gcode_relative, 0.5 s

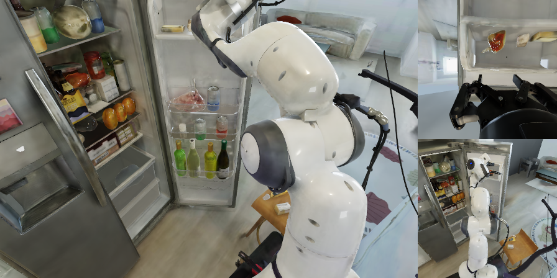R 688 -416 1633, 63 -73 -27, 75 66 -3, 87. Camera 33 238 1756, 55 -51 -66, -68 -74 0

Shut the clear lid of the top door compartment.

G91 G1 X13.9 Y-14.6 Z-2.8 A-0.4 B-0.6 C0.5 S87.7
